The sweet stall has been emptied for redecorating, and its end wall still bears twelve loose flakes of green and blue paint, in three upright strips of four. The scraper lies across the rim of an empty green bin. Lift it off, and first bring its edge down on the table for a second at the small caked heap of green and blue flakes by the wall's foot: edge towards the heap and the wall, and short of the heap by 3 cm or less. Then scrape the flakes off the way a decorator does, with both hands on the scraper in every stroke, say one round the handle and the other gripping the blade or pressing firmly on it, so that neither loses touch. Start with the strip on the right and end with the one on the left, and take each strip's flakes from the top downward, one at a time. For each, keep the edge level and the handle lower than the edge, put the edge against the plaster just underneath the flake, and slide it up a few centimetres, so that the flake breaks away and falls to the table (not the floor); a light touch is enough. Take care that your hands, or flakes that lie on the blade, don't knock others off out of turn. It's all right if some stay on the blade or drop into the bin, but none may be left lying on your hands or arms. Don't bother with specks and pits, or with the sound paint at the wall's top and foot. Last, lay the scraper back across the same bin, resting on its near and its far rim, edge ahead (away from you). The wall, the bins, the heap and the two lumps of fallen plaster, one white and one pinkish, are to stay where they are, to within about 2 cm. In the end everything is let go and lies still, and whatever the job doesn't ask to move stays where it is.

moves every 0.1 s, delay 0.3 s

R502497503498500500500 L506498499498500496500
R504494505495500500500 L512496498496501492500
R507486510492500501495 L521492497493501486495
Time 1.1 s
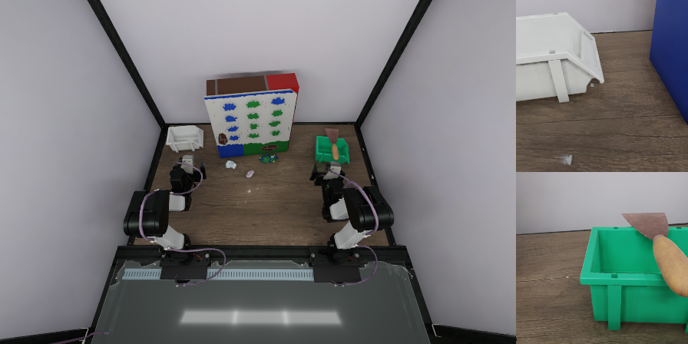C559 R578707386509513599600503491089 L425711394503529596600503496088

R509475516491500501495 L531483497493501481495
R509472520489499501495 L536478499492501477495
R508482518484498501500 L535478500490500475495
R508492515480498502495 L533483498488499474495
R508494513479498502495 L534486496487499473495
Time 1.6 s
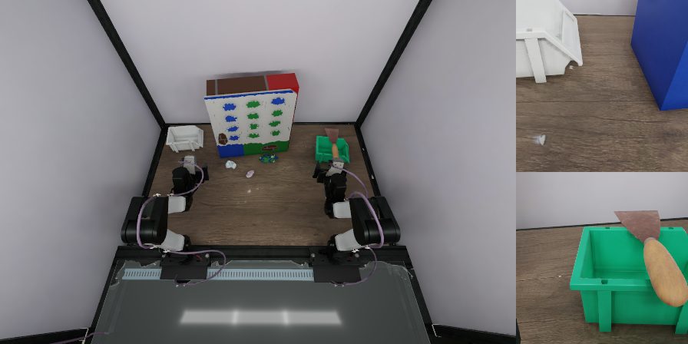C559 R580703388510519598599502489084 L431711391509536593599492494084

R507491513480498502495 L536486495487500473495
R507487512482498501500 L537483495487500473495
R508487513483498501495 L538480496488501473495
R508489513483498501500 L539478496488501472495
R509495514482498502500 L540477495488502472495
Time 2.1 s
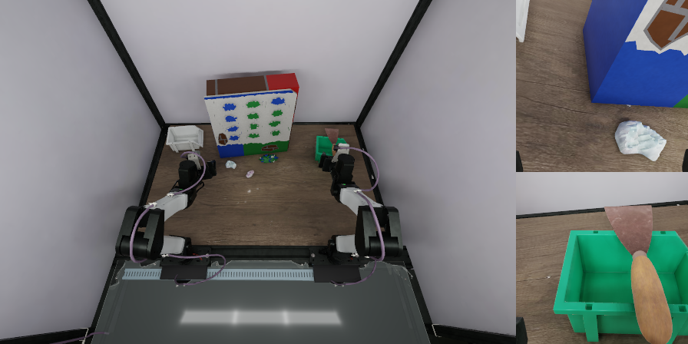C559 R585697396510538592599502489077 L443707390519545587593463498075

R508499514481498502500 L540477495489502472495
R508500514481498502500 L541475494489502472495
R508498515482498501500 L541474494489502472495
R508499515483498501495 L541473495489502472495
R509499515483498501495 L541472496489502472495
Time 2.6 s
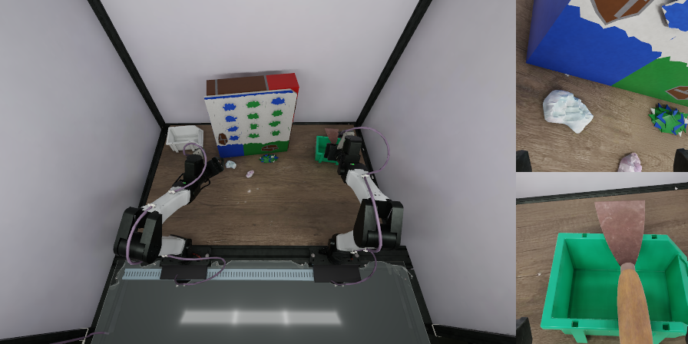C559 R589692402509554584599502488073 L456704388534551579578438506067

R509500514483498502500 L542474496489502472495
R509500513484498502500 L540476496489502473495
R506500508487498501500 L532481497492502479495
R504501505489499501500 L528481499493501482495
R502500504490499501500 L525478501496501484495
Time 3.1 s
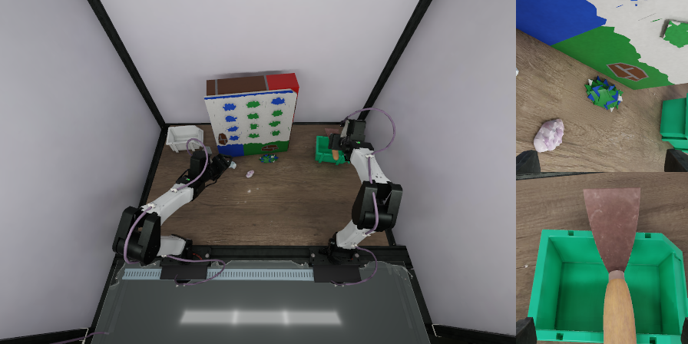C559 R593692410508569572599500489069 L469698385550548572556419516058

R503498506492499501500 L525476502497502484495
R504496507493499501500 L523477502498502486495
R504496504494499501500 L520477503500502487495
R503496504495499501500 L519477504501502489495
R502496504496499501500 L519476504502502489495
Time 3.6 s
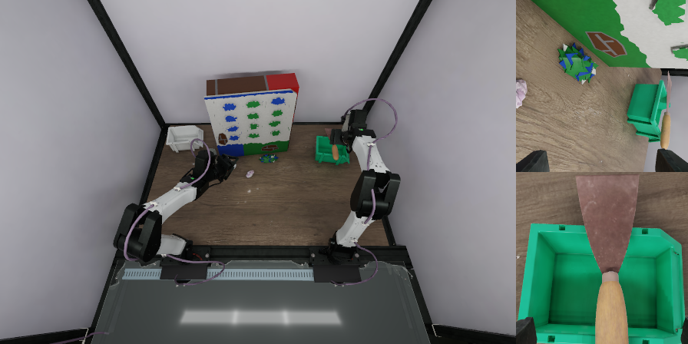C559 R595693414507578563599500489069 L477697383558547567541413527050

R502495505496499501500 L519477504502502489495
R503495505496499501500 L519477504502503490495
R502495504 L516477504503503492495
R501495502 L513478505504502494495
R500495500 L511479505505502495500
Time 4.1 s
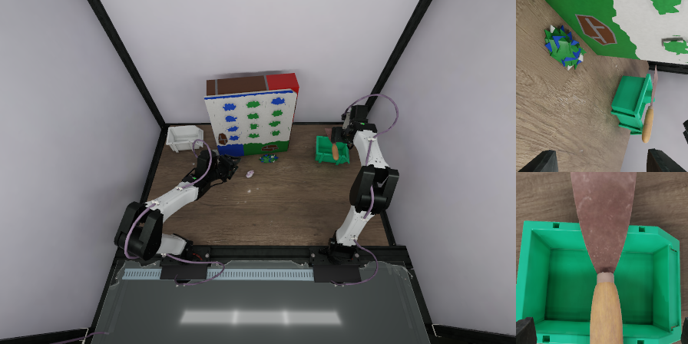C559 R597693415506581558599500489069 L480696383561545565532411531041

R500494501 L510480505505502495500
R500494503 L509480505505502496500
R500493503 L509481505505502496500
R500494503 L508483504504502497500
R500497501 L506489502503502498500
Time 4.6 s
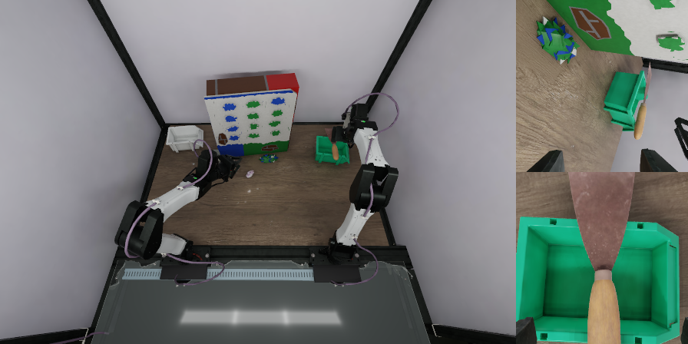C559 R597693415506583555599500489069 L482695383563544564529410532036

L503496500
L501500500
hold
hold
hold
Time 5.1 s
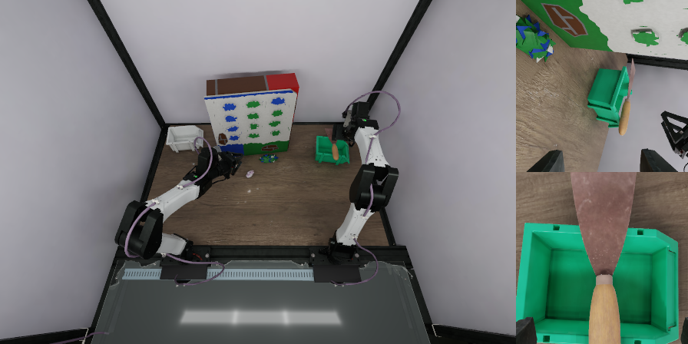C559 R597692416505583556599500490069 L484690384566539565527408528036

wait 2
R500514499501500500494
R500529498500500500494
R500530497
R500535495
R501531499503500499500
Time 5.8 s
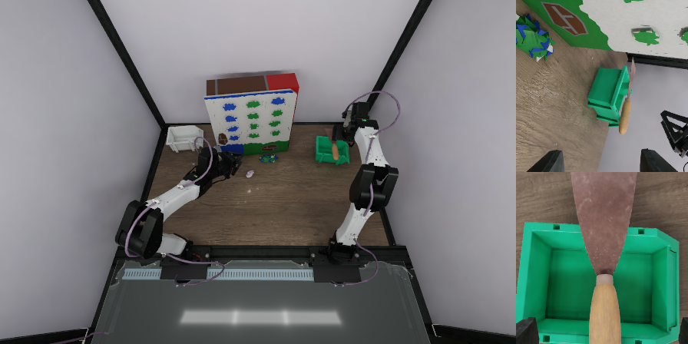C559 R597693416505583556600500490065 L484690384566539565527408528036

R501527499504500499500
R500525499504500499495
R501518501505500499495
R501517501504500499500
R500512500503500499500
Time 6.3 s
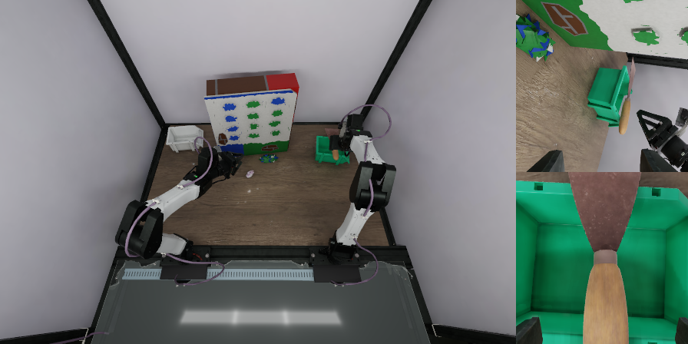C559 R597708413505585553600501490062 L484690384566539565527408528036

R500511500
R500513499
R500516498
R500516497
R500516497500500500493
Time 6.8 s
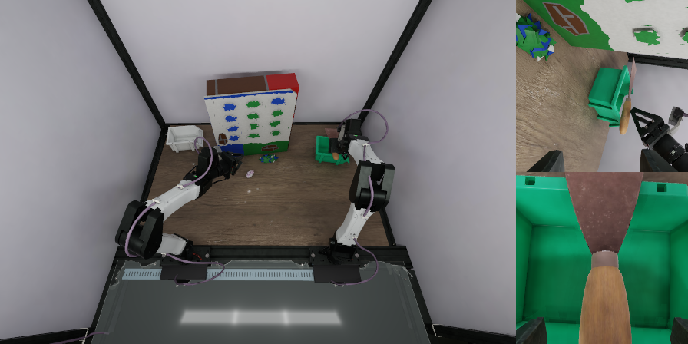C559 R597712414505583556600500490059 L484690384566539564527408528036

R499518497500500500493
R499517496
R499516496499500500494
R499514496499500500494
R499512496499500500489
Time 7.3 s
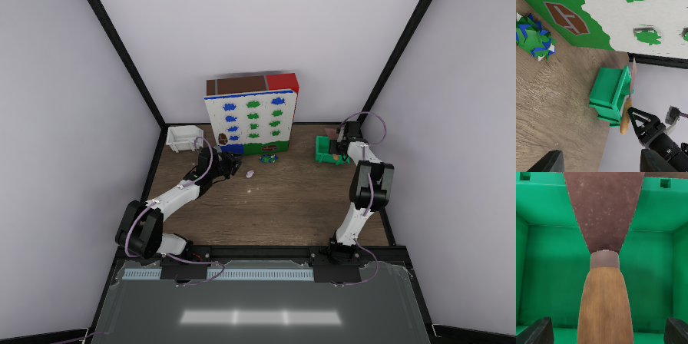C559 R597714414505582557600500490052 L484691384566539564527408529036

R499511496499500500492
R499511495499500500495
R499511495
R499511495
R499509495
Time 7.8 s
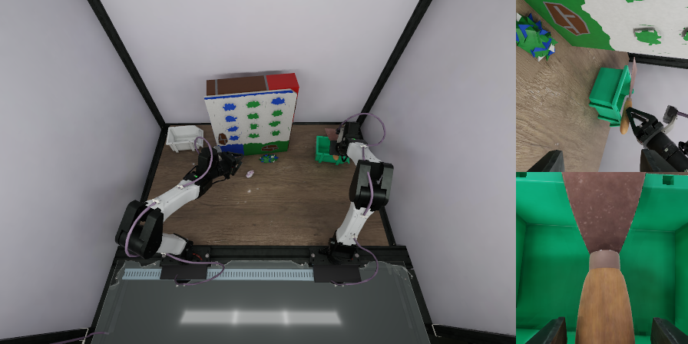C559 R597715415506582557600500490040 L484691384566539564527408528036

R500504498500500500461
R500501500500500500461
R500499501500500500474
R500499500500500500473
R500500500500500500473
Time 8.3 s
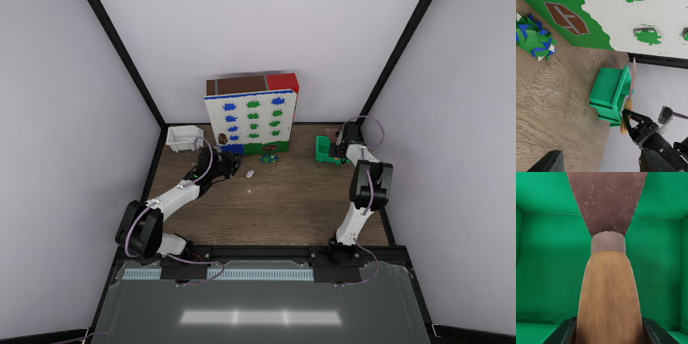C559 R597718413505583556600500490028 L484691384566539564527408528036

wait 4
R500487500
R500475499
R493462488499499500490
R485449478499497500490
R477451468500496500490
R472454463502495499490
R469464465503495499490
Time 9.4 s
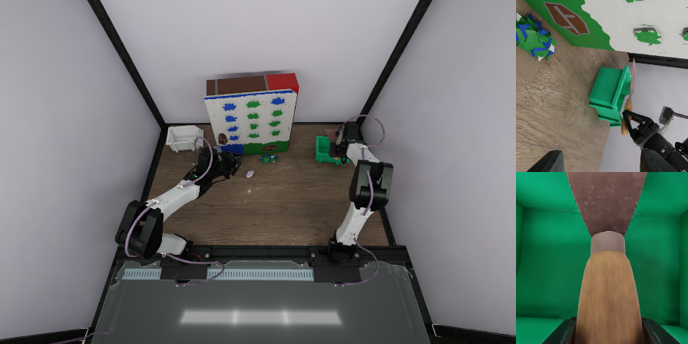C559 R596717412505584554600501490028 L484691384566539564527408528036

R468479461500495500490
R471487460498496500490
R474488463498497500490
R472485463499497500490
R471482465500498500490
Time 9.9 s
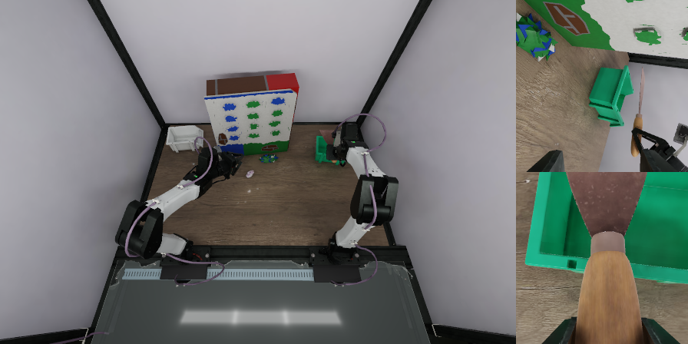C559 R587707400501585553600501497028 L484691384566539564527408528036

R473484466500499500490
R471487466499499500490
R469489467499500499490
R471491469499500499490
R468492470499501499490
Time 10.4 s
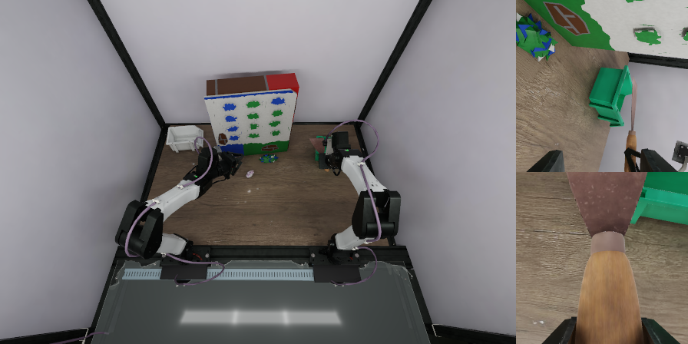C559 R575706388497587550600501505028 L484691384566539564527408528036

R469493472498502499490
R471493474498503499490
R469495475498504499490
R469495476498505499490
R470494478499505499490
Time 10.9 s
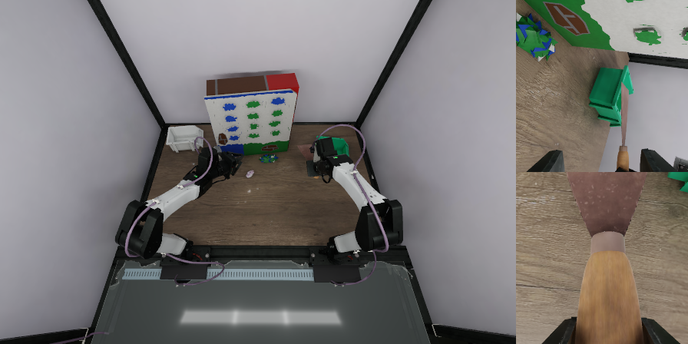C559 R560705378494588547599501511028 L484691384566539564527408528036

R469494479499505499490
R469493482499505499490
R469493485499505499490
R466494488499505499490
R465495490499505499490
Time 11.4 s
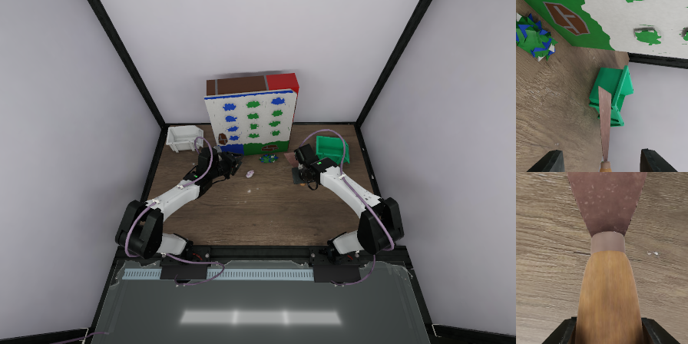C559 R545707369493590542599501514028 L484691384566539564527408528036

R467495491500505499490
R473502497500506499490
R481506503500506498490
R486508508500506498490
R487505510501505499490
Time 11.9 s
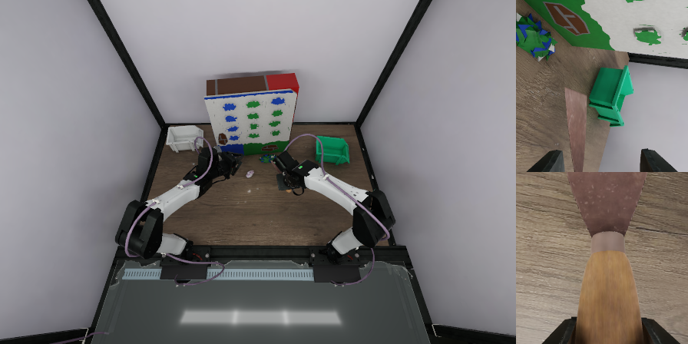C559 R529710363493593537599501515028 L484691384566539564527408528036

R487499511503504501490
R488495511504503501490
R490494511504502501490
R491495511504502501490
R492496511504502501490
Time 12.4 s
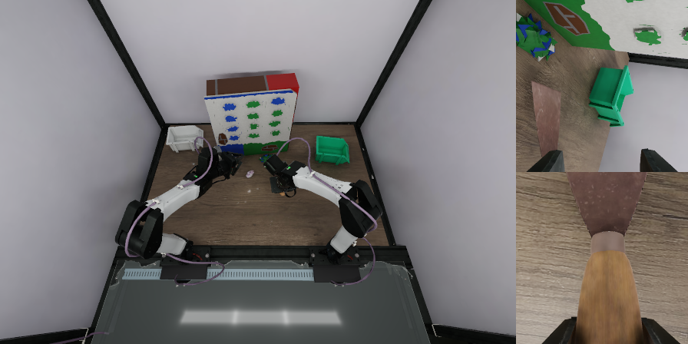C559 R525717363497595532599499512028 L484691384566539564527408528036

R492496511503502501490
R492496511503502501490
R493494509503502501490
R494491508504502502490
R495489507504502502490
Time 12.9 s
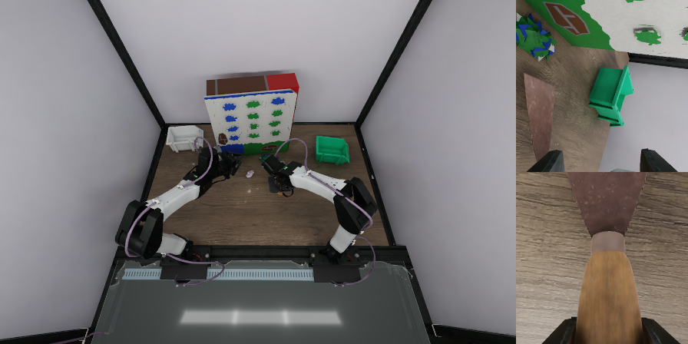C559 R523720364498595532599498512028 L484691384566539564527408528036

R495489507504502502490
R496489506503502501490
R497489505503502501490
R497490505503502501490
R499493503
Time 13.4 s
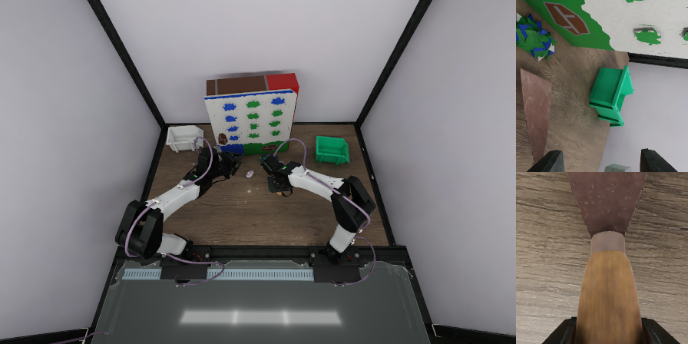C559 R522721365497595532599499512028 L484691384566539564527408528036

R501496501
R502497500
R502498499
R502498499
R501499499
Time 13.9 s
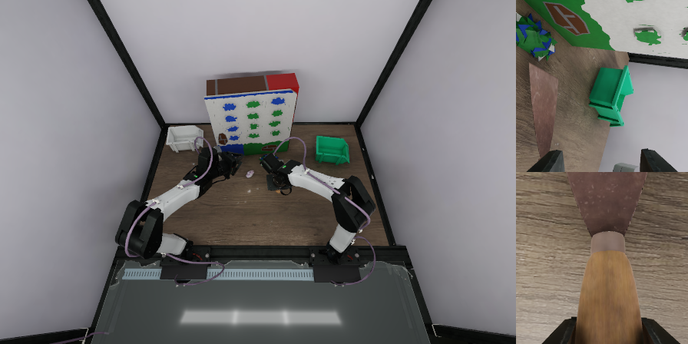C559 R521719367496594534600500510028 L484691384566539564527408528036

hold
hold
hold
hold
hold
